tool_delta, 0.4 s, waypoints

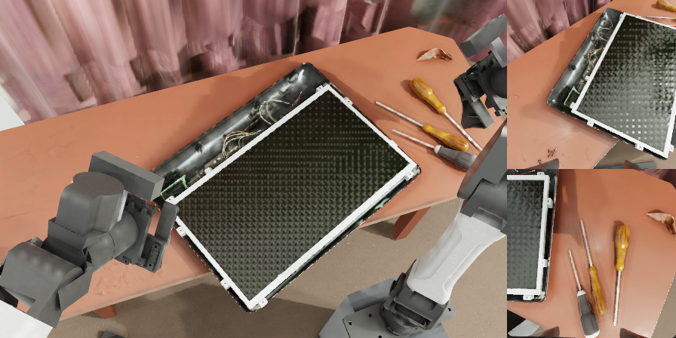R 420 822 516, -31 89 32, 76 3 65, 68. L -166 751 260, 30 72 62, 90 0 -44, 73. Camera 973, 0 90 44, 100 0 0

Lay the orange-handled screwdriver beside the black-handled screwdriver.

R502502496498500499506 L500500500500500500501
